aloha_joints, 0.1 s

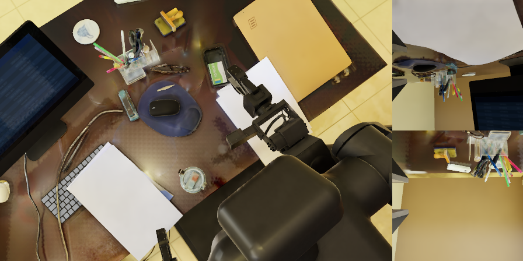R joints 21 -42 45 -150 103 59 35, 342 -184 299, 98 -2 -20, 20 1 98, 35. L joints 21 72 -86 -131 136 -65 -60, 110 237 106, 92 -32 -24, 20 -15 97, 34. Camera 168 66 1073, 14 -10 -98, -59 -81 0
[0.367, 1.263, -1.507, -2.278, 2.381, -1.135, -1.049, 0.32, 0.361, -0.739, 0.793, -2.618, 1.798, 1.024, 0.607, 0.33]

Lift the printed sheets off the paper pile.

[0.441, 1.194, -1.436, -2.156, 2.573, -0.993, -1.299, 0.31, 0.361, -0.739, 0.793, -2.618, 1.798, 1.024, 0.607, 0.32]
